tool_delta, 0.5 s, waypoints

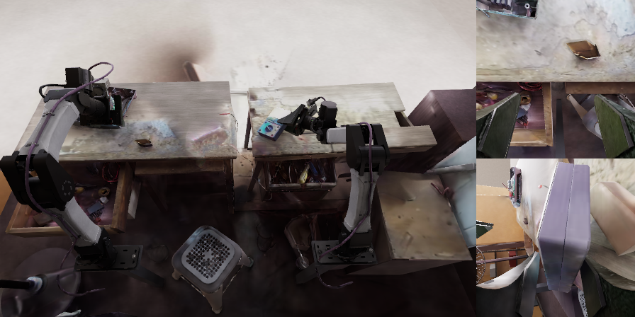R 201 832 705, -79 27 56, 38 92 8, 46. L -455 719 602, -2 83 55, 100 0 4, 86. Camera 908, 1 85 53, 100 -1 0

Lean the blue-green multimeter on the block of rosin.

R496505500498499502487 L500500500500500500501
